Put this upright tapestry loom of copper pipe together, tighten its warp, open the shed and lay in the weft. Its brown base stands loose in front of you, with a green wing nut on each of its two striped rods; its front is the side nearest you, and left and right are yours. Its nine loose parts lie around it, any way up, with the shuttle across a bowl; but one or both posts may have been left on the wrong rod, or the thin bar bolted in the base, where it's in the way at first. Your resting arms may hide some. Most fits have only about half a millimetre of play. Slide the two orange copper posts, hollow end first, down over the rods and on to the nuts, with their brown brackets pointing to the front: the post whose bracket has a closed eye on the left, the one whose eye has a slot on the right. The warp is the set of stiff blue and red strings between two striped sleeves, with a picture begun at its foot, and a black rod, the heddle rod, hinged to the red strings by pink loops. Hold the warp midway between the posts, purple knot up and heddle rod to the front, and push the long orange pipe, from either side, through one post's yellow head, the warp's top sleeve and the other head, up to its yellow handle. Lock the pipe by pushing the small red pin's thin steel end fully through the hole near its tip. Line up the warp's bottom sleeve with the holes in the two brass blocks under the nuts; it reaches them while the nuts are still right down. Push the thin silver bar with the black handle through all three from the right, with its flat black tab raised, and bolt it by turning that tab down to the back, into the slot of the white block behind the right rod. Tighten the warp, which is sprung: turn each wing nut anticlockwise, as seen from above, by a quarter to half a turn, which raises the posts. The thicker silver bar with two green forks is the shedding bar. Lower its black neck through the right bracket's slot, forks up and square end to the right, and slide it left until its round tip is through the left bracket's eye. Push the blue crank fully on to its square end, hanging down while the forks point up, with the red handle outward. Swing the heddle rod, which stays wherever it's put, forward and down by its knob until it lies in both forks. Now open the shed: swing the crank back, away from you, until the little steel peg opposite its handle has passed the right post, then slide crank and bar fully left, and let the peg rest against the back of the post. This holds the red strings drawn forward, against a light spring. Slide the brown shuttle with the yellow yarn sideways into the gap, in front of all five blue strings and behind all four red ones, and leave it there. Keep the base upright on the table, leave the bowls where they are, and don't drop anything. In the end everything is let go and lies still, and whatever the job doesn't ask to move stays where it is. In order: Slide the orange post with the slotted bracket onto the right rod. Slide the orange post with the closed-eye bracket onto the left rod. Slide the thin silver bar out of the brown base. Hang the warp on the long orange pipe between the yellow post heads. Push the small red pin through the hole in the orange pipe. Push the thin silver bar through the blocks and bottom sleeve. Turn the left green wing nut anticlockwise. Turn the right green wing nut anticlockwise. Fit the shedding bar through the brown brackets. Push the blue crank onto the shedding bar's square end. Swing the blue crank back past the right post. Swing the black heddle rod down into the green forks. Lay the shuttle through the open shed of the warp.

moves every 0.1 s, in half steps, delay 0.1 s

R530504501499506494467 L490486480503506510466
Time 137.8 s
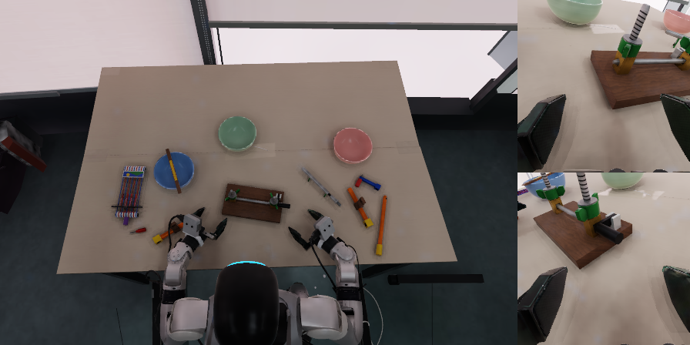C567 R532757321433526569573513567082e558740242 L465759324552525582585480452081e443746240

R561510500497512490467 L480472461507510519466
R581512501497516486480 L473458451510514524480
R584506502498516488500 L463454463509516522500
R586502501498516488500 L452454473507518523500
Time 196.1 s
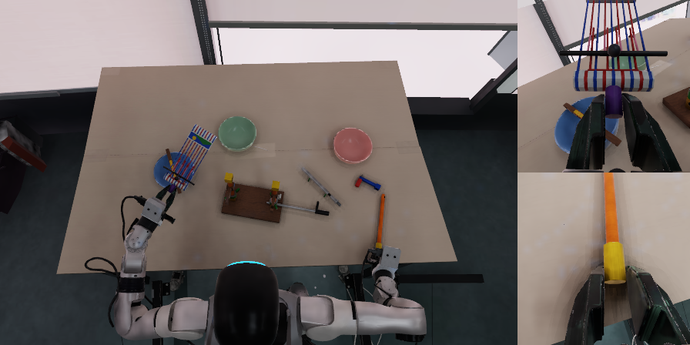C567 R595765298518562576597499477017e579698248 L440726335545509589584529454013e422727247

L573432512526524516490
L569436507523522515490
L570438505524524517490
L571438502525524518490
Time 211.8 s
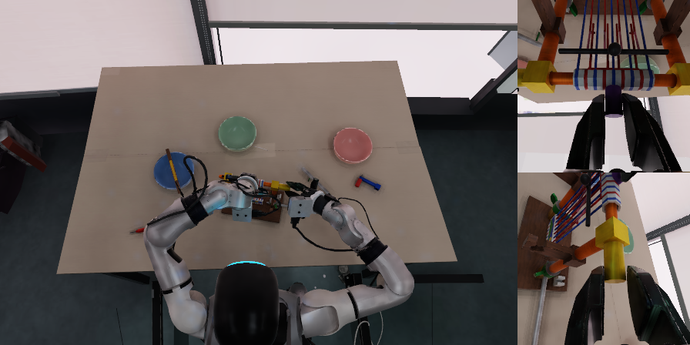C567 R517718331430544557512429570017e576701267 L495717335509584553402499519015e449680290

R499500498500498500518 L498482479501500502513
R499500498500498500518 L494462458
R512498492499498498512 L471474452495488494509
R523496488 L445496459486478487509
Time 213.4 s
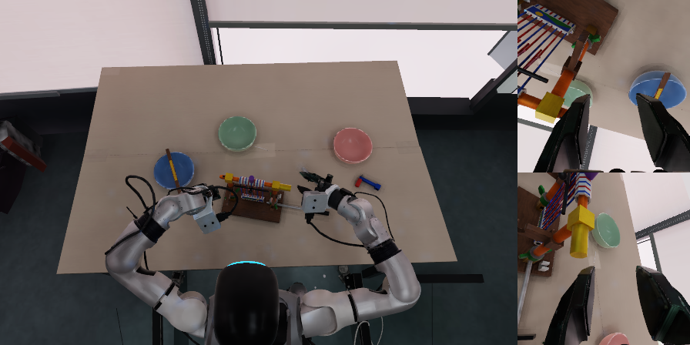C567 R524709332431543558509426566033e576696265 L466724327506592538405517473039e428685277

R467476544505502488500 L438534498486464489500
R459488546503506487500 L447530498486466491500
R454496542502506486500 L454526499489472492500
R453498540502508486500 L454526499489472492500
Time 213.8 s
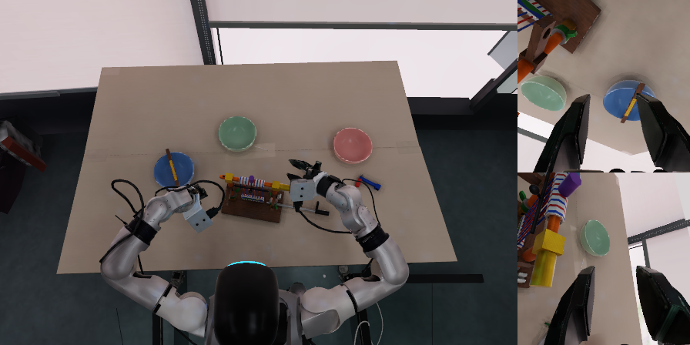C567 R516703339432543559505422562033e572699275 L456729327504595532413519455039e425688274

R448500538502508486500 L453528497489470492500
R447500536503506487500 L457526495489470492500
R446498535504508487500 L456526493490470494500
R443496534504508487500 L456526493490470494500
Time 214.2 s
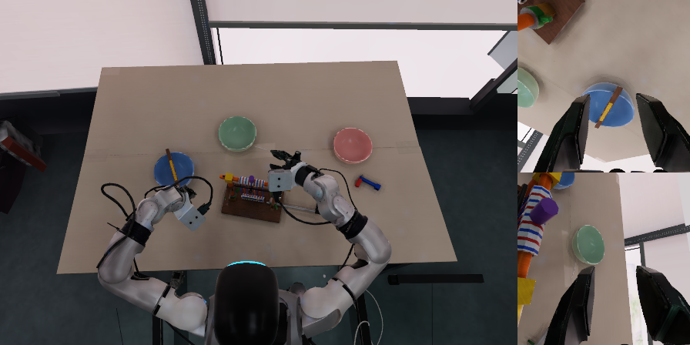C567 R504702345436546561500420561033e564698285 L448733326503596527423519440039e423689272

R444494531504508487500 L459526494490472494500
R445494533504510487500 L458524492490470494500
R441492530506510486500 L457524491490470494500
R443490529507510487500 L459524490492470493500
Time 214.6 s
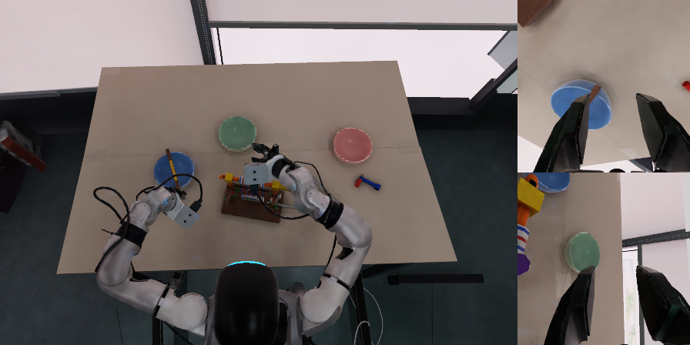C567 R491701349440549563496419559033e554696293 L441738325502598522434518427039e422690271

R473494523506510490500 L453528488490466494500
R498496514504508495500 L446532487488460495500
R506492508504504498500 L440536484487456493500
R502490504 L439536482487456493500
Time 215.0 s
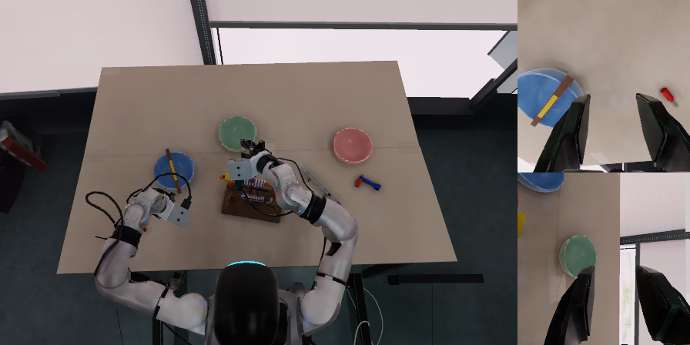C567 R485701352445551566494419558033e546694296 L432743323501599516451514414039e421692269

R501492502 L440534479487456493500
R500492500 L442534478488456495500
R500492500 L442534476490454494500
R500494500 L442534476491454496500
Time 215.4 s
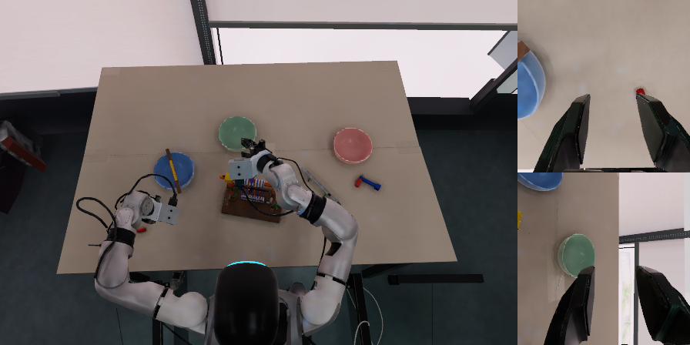C567 R485701352445550567495418557033e546694296 L422749320501600509475509404039e421693268

L461522482494468497500
L465520484494472497500
L467520483494472497500
L463522481492472497500
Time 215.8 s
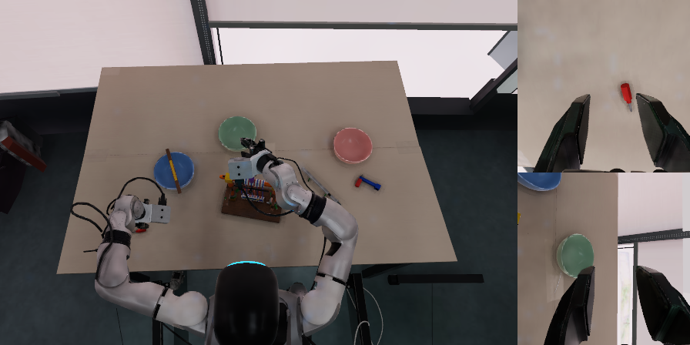C567 R485700352445550567495418557033e546693296 L415753317501600506494506400039e420694268

L477514487495480498500
L481512490495484498500
L482512487495484498500
L482512487495484498500
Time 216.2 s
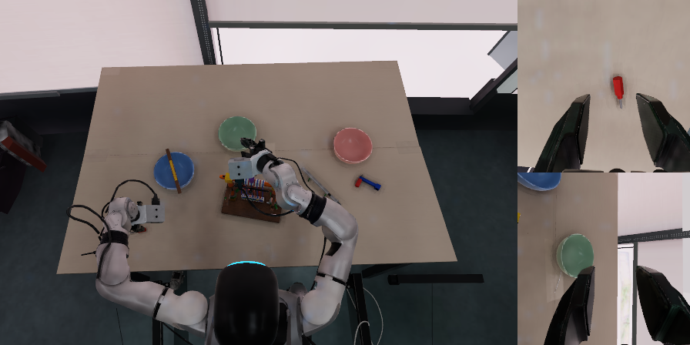C567 R485700352445550567495418557033e546693296 L411755315502600503505503400039e420695268

L482510487496484500500
L482510487496486500500
L484512486496486500500
L485512488495486498500
